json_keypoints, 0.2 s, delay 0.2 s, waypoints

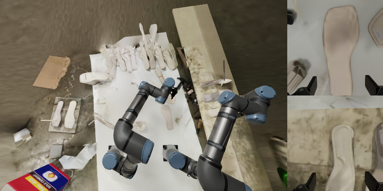R 368 -620 320, -18 -3 -98, 97 18 -18, 87. L 553 -188 83, 0 0 -100, -91 42 0, 87. Camera 286 -2 1215, 21 0 -98, 0 -100 0
{"right": {"points": [389.9, -616.8, 438.3, 316.7, -629.6, 330.1, 420.0, -610.2, 310.6]}, "left": {"points": [553.2, -188.0, 203.4, 504.5, -164.9, 83.5, 601.6, -210.2, 83.3]}}

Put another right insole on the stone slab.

{"right": {"points": [390.5, -617.0, 439.2, 316.8, -629.9, 331.0, 420.8, -610.3, 311.4]}, "left": {"points": [552.4, -184.3, 184.0, 503.5, -161.0, 64.2, 601.0, -206.4, 63.8]}}
